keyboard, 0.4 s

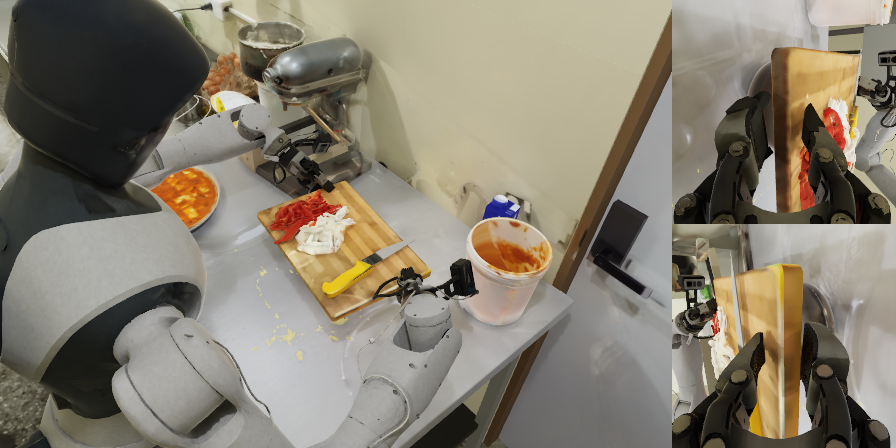R 164 873 765, -3 46 89, 26 86 -43, 30. L -6 870 1055, 77 47 -44, 26 -86 -45, 25. Camera 1010, 1 68 73, 100 -2 0

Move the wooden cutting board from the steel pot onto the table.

R> a9 r1 s9 x30 L> a11 r1 s10 x25
